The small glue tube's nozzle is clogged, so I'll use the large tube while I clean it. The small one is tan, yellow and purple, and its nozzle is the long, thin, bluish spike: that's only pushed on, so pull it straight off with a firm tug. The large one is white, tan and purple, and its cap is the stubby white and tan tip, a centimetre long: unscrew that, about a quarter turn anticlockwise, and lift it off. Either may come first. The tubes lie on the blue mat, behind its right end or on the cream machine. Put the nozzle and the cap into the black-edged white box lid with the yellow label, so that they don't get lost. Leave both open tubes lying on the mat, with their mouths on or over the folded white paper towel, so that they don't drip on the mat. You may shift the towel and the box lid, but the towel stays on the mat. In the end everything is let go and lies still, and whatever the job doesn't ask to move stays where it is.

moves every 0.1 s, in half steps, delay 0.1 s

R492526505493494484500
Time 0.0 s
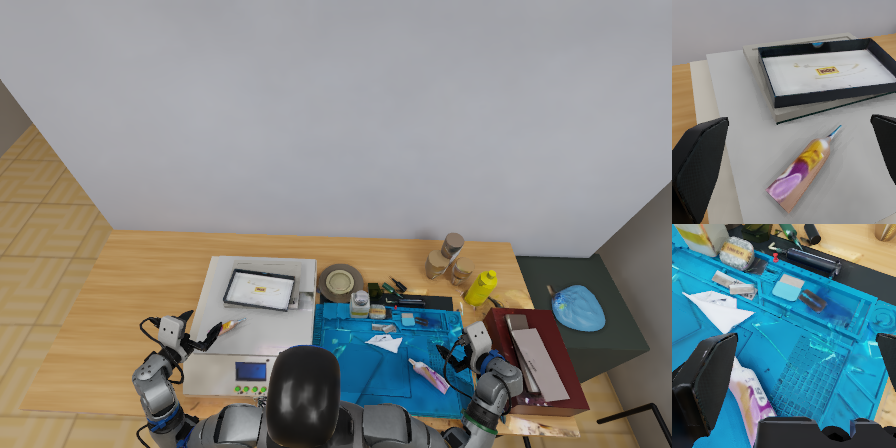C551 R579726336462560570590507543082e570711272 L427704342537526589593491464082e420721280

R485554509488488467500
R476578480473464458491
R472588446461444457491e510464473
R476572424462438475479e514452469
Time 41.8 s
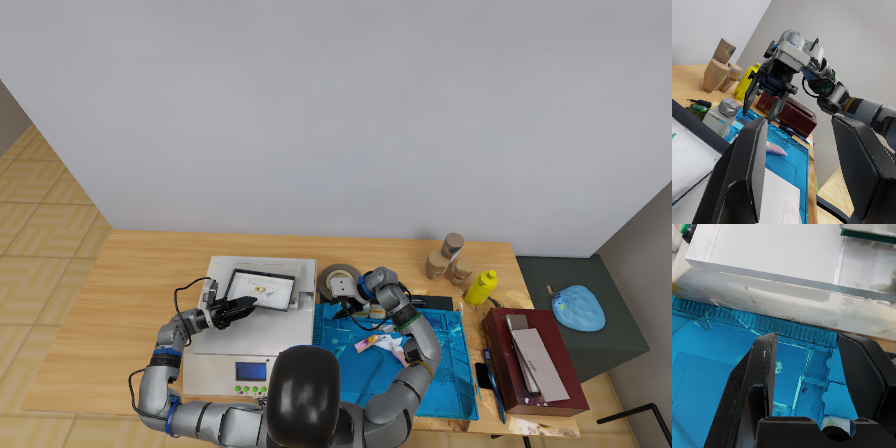C551 R508725351437576484478502598038e556696318 L457696347595482525510442419037e414700292

R602568470526472446506e549466460
R600572471526472446500
R582572474526474450500
R573570483527478454500
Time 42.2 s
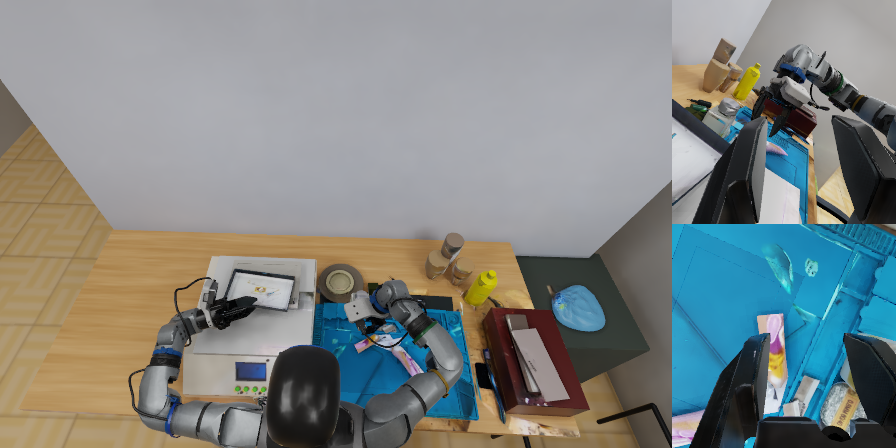C551 R527737346468594491463497593043e564692311 L457696347595482525510442419037e414700292

R547554490522484468500
R530542496514490479500
R514522501507496489500e502492498
R508510503504500496500e500490500
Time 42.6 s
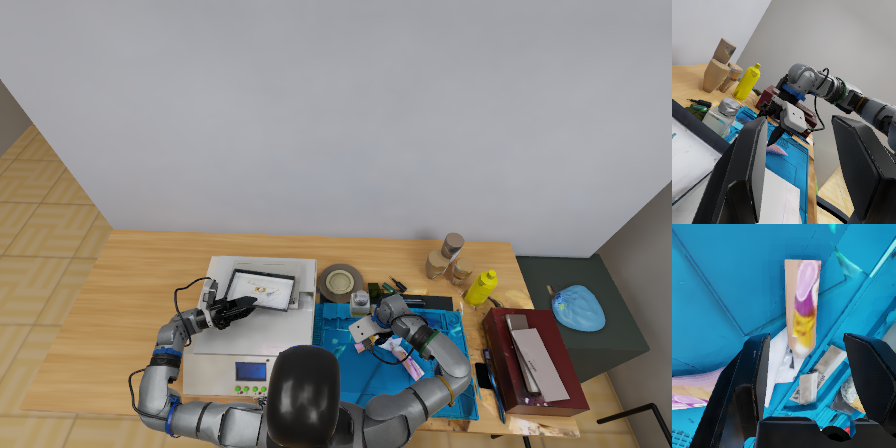C551 R533745345484599499454494589043e566692308 L457696347595482525510442419037e414700292

R504504502
hold
hold
hold
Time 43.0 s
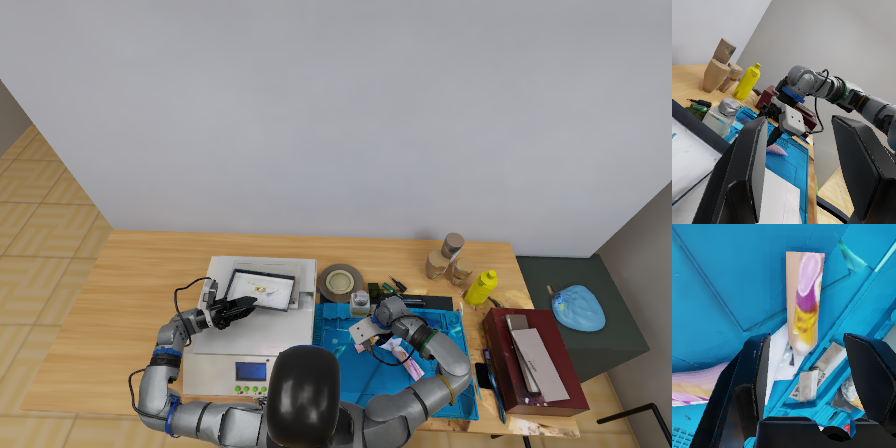C551 R533745345484599499454494589043e566691308 L457696347595482525510442419037e414700292

hold
R502510504500504498500
R502520504
R500532504498502496500
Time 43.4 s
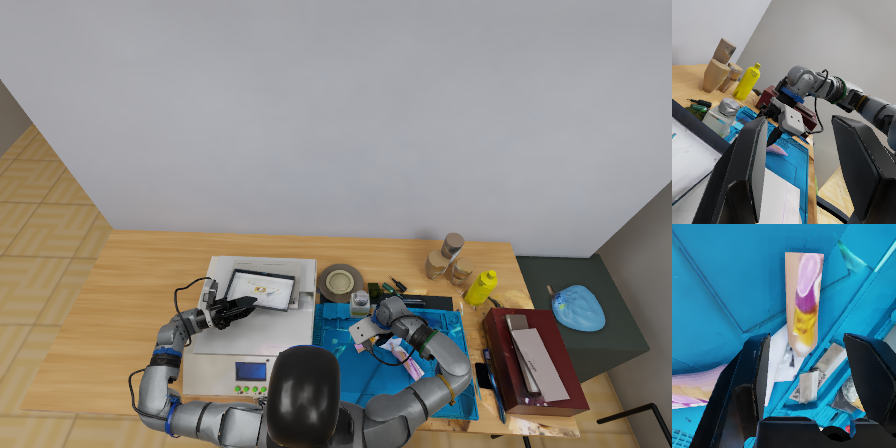C551 R533747345484599498455494589043e566692309 L457696347595482525510442419037e414700292

R500538504498502494500
R500536504
R502534504
R500526504
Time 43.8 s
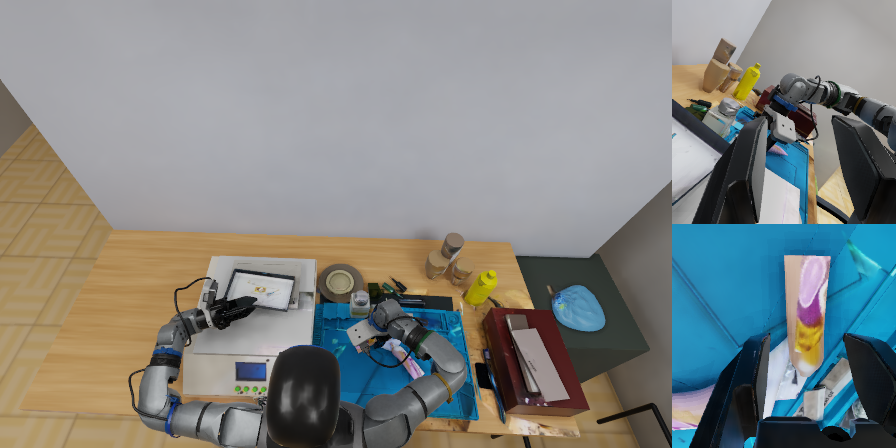C551 R533753345485599497457496590043e565695310 L457696347595482525510442419037e414700292

R498522502
R500512500
R500506502
R500502502500498498460
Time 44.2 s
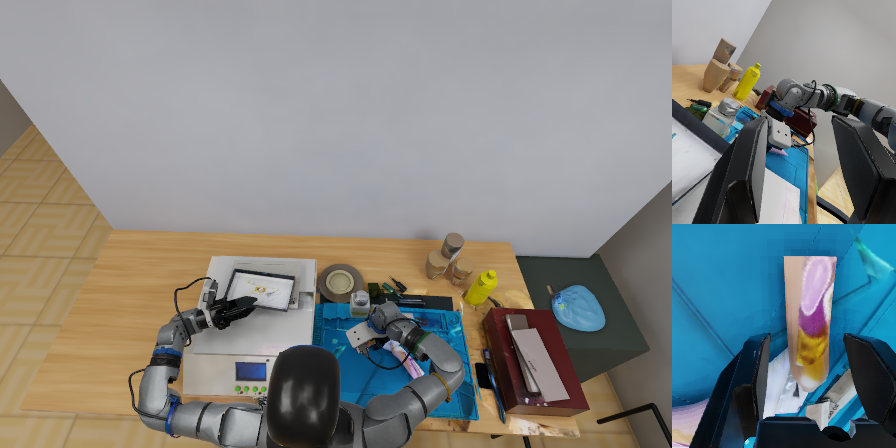C551 R532755345485599497457496590043e564696310 L457696347595482525510442419037e414700292

R502502502500498498460
R500500502502498498472
R500500502502498498478
R500500500502500498478
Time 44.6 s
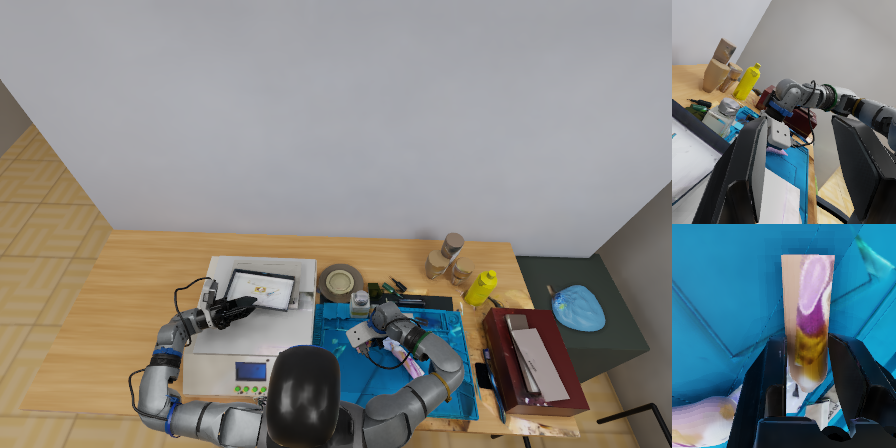C551 R533755345486599497457496590023e564696310 L457696347595482525510442419037e414700292

R500500500500500500478
hold
hold
hold
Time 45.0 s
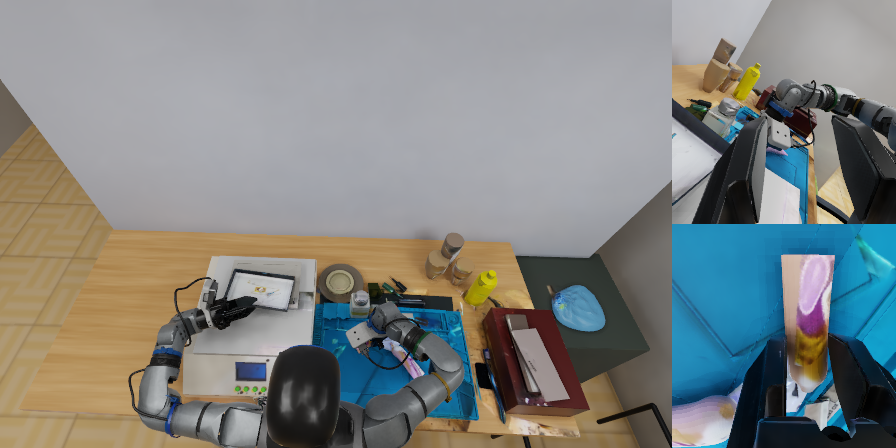C551 R533755345486599497456496590023e564696310 L457696347595482525510442419037e414700292

hold
R500492500500498500490
R500484498
R502482494502486498490
R503482490504474498490
R507490485506462498490
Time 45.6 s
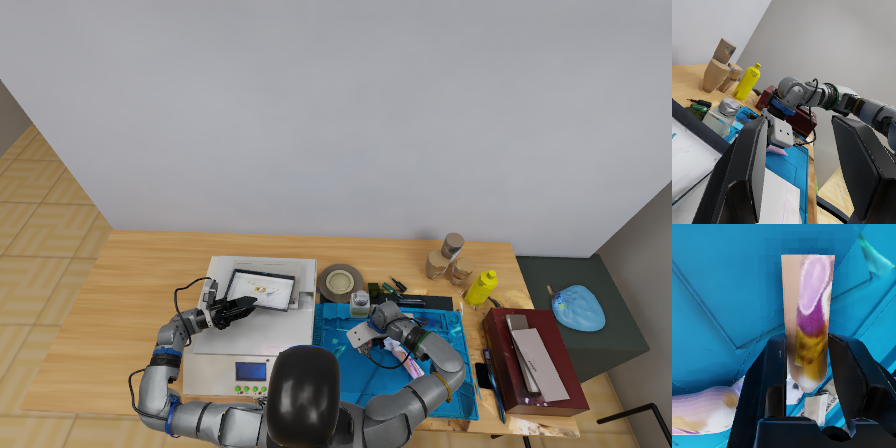C551 R533753344487599497450496587023e565695310 L457696347595482525510442419037e414700292

R509496483508456495490
R509504481506456496490
R509510479504458496490
R507514485502470498490
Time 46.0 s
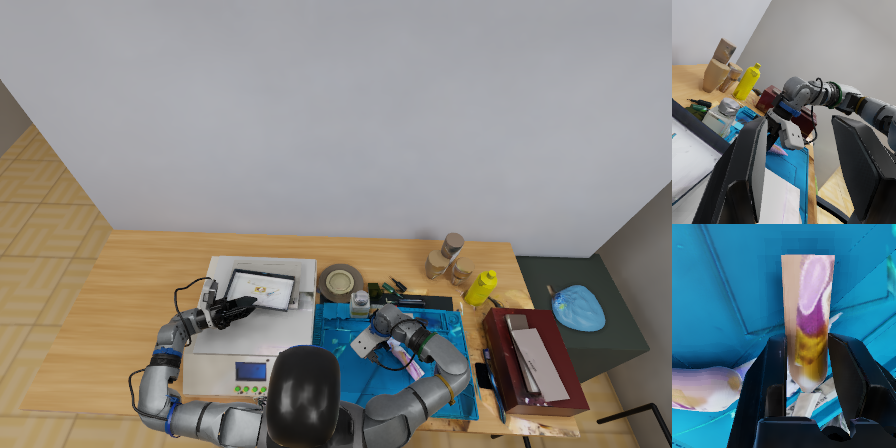C551 R534753342490600498430495571023e566693308 L457696347595482525510442419037e414700292

R505514490502482498490
R504514494500492500490
R504512496
R502508498
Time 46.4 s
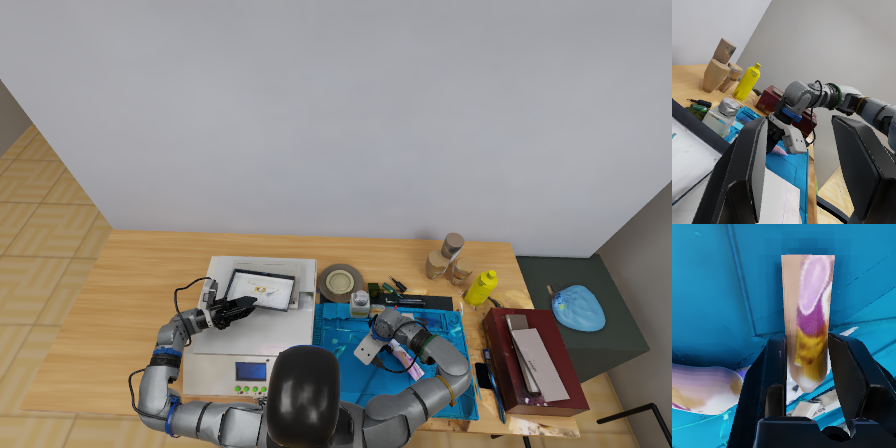C551 R535755341491600498424494565023e567694308 L457696347595482525510442419037e414700292

R500506498
R500504498
hold
hold
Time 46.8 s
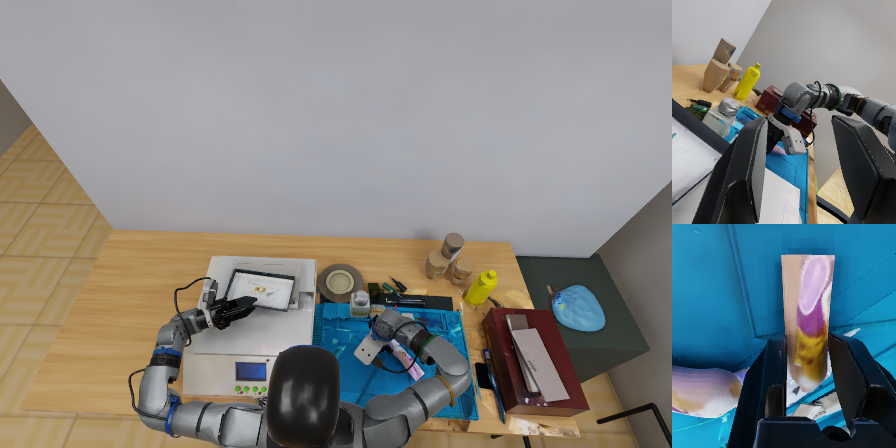C551 R535755341491600498424494565023e566694308 L457696347595482525510442419037e414700292

hold
R500504498
R500504498
R500504500500500500518
R500502500500500500518
R500502500500500498514
hold
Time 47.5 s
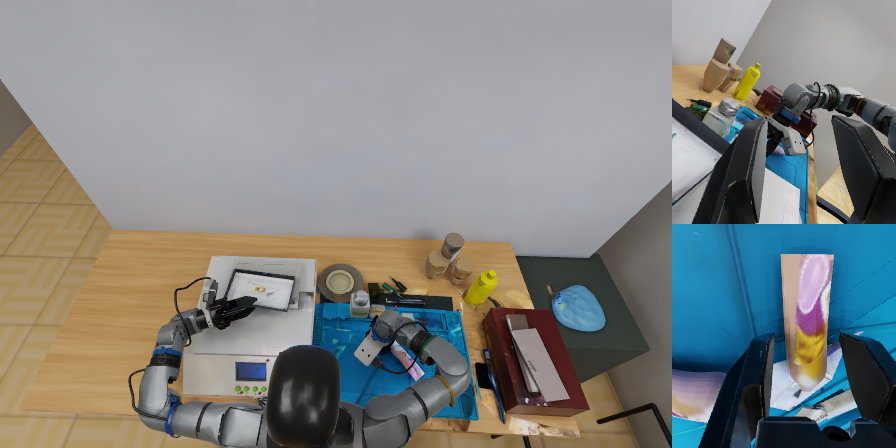C551 R535756341491600498424494565040e566694308 L457696347595482525510442419037e414700292

hold
hold
hold
R502480498
R502462498
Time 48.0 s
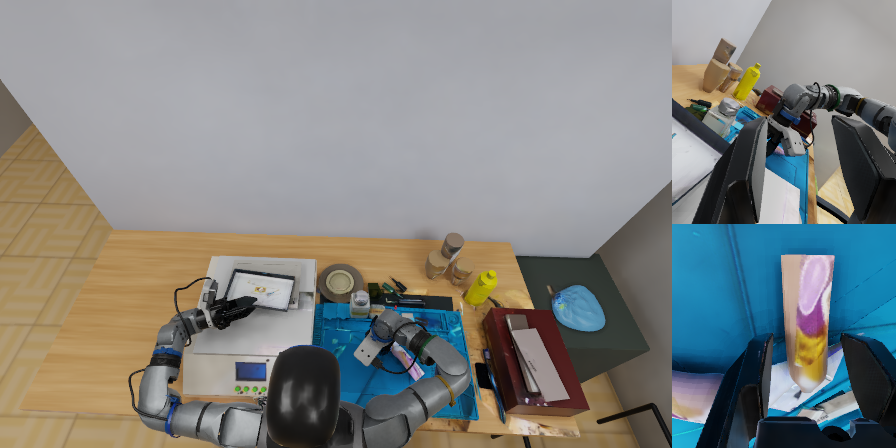C551 R536754341493600498424496565040e567692307 L457696347595482525510442419037e414700292

R501432492
R497414486
R495414482
R491422481
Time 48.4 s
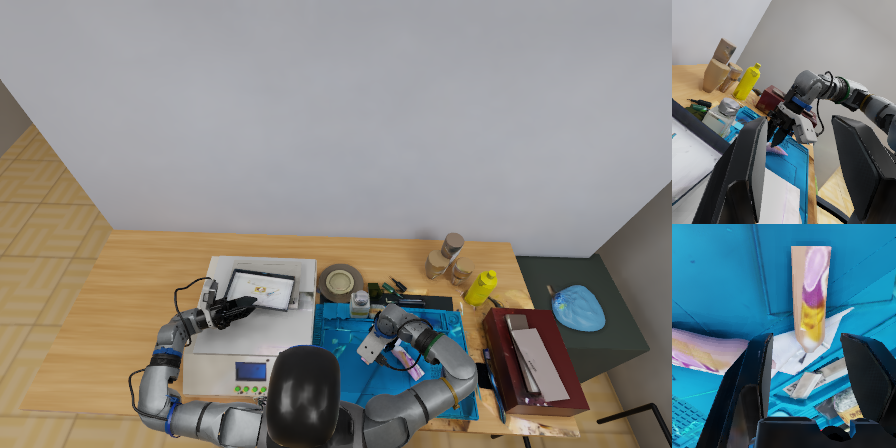C551 R536742340493600499424495565040e568688305 L457696347595482525510442419037e414700292

R493452486
R495478492
R498496496
hold
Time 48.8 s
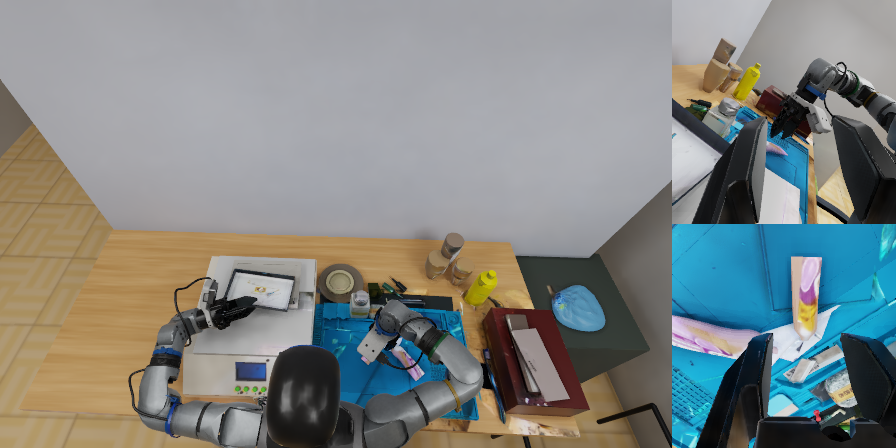C551 R536737338492600498424495564040e569684304 L457696347595482525510442419037e414700292

hold
hold
hold
hold
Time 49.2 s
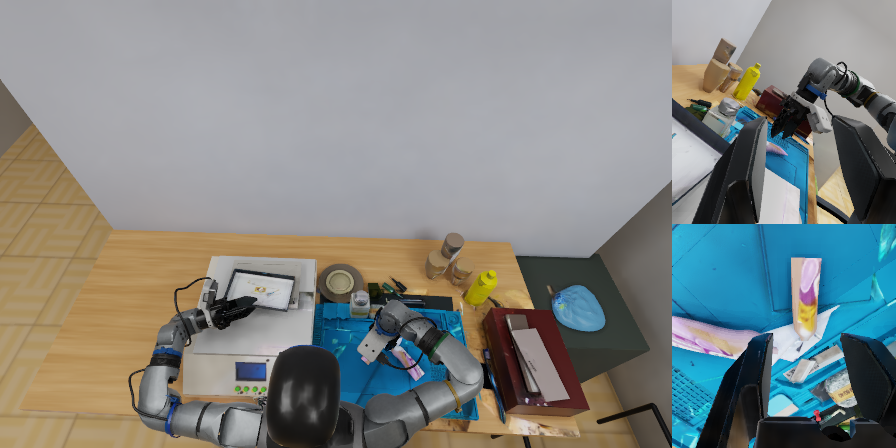C551 R536737338492600498424495564040e569684303 L457696347595482525510442419037e414700292

hold
hold
hold
hold
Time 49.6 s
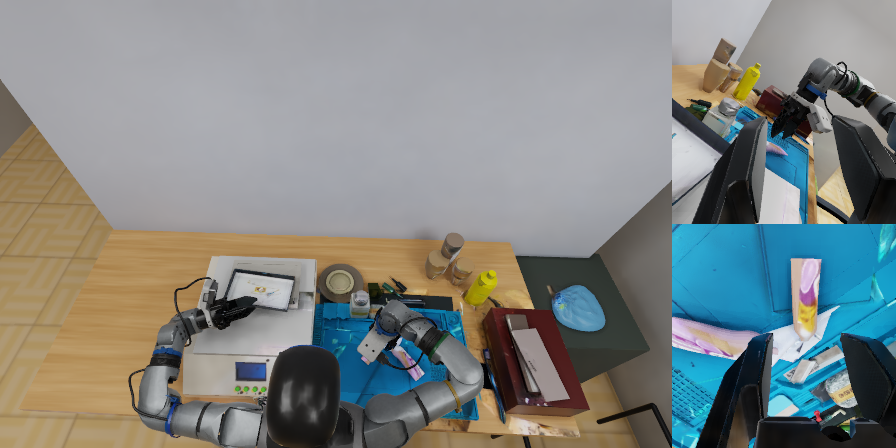C551 R536736338492600498424495565040e569684303 L457696347595482525510442419037e414700292

hold
hold
hold
hold
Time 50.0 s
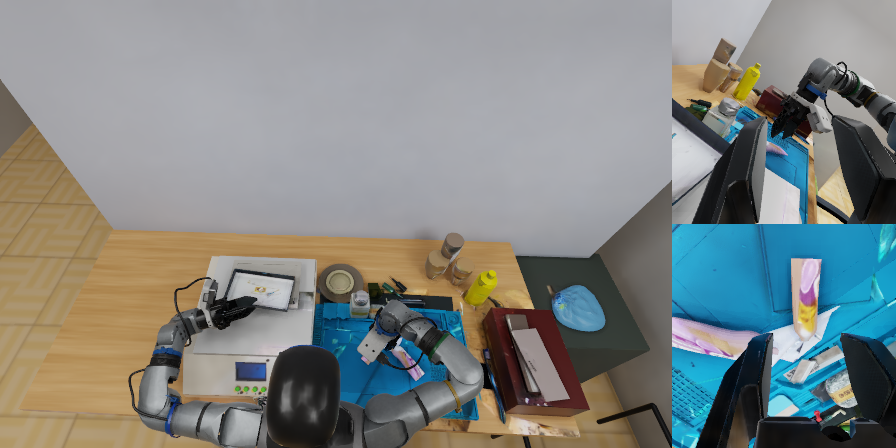C551 R536736338492600498424495565040e569684303 L457696347595482525510442419037e414700292

done
